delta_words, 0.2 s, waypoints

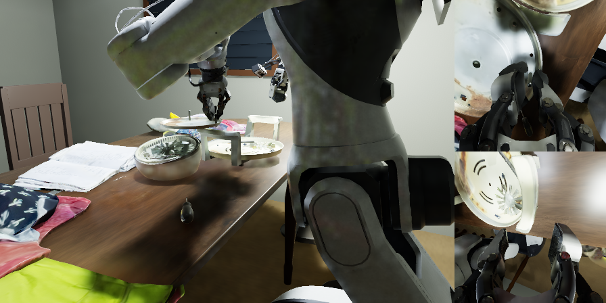R 187 140 1373, -35 91 -22, 51 38 78, 56. L -32 149 977, 5 94 34, 99 -1 -14, 6. Camera 332, 0 25 97, 100 0 0

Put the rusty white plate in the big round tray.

R right 0 close 1 L right 43 up 2 away 57 cw 3 close 6
